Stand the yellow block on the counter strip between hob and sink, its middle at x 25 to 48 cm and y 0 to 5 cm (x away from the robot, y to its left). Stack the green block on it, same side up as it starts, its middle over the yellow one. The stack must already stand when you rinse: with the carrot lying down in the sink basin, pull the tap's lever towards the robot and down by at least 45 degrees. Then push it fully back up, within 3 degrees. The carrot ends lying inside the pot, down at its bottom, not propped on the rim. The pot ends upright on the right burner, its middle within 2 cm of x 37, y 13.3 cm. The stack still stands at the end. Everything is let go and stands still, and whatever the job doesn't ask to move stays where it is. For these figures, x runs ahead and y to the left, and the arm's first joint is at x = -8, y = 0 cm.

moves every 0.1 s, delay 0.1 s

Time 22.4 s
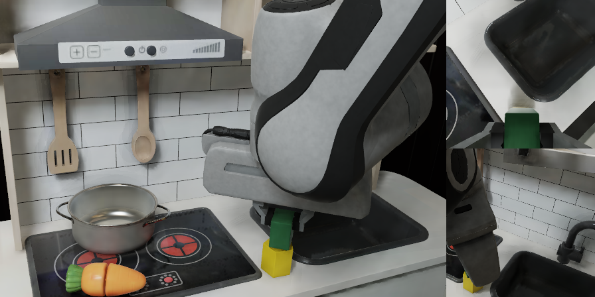C522 R523584391508597523596499472025e563460303

R498501501
R498501501
R499501501
hold
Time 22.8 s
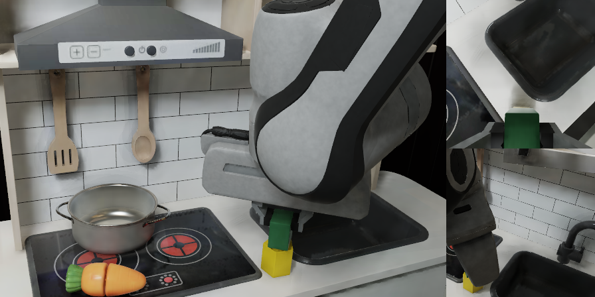C522 R523584391507597523596499472025e563460303

hold
hold
hold
hold
R499499500500500500538
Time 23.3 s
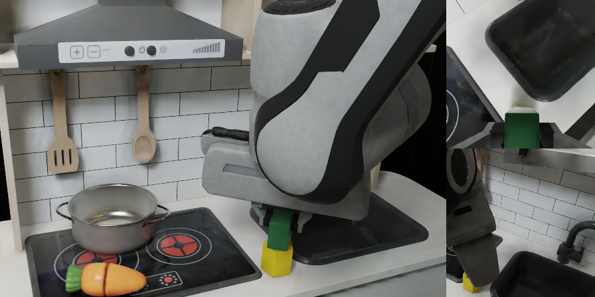C522 R523584391507597523596500472025e562460304

R499499500500500500538
R499499500500499500528
R500499500500499500507
R500500500
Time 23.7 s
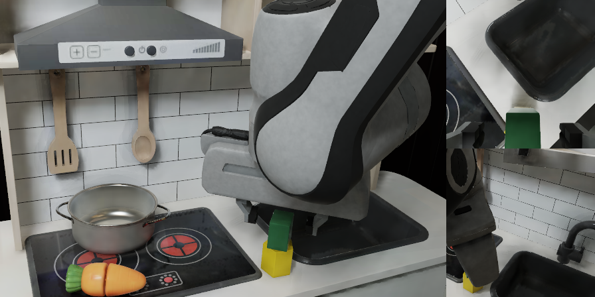C522 R523584391507597523596500472064e562460304

hold
hold
hold
hold
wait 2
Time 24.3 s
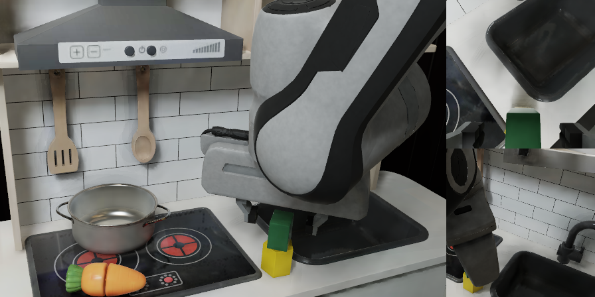C522 R523584391507597523596500472064e562460304

R498486500
R497472501501499501500
R490466501501496501500
R486465500502493500500
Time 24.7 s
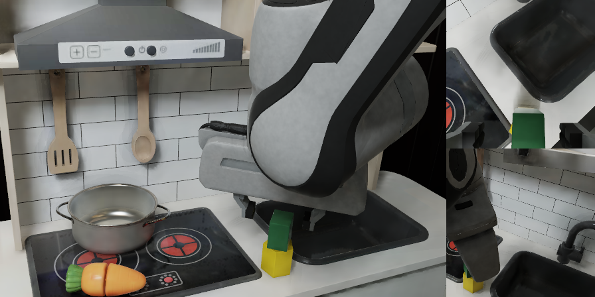C522 R521582392505597524596501474064e563460303

R472473498502484500500
R460482498502477500500
R446492498503470499494
R437499500503466499494
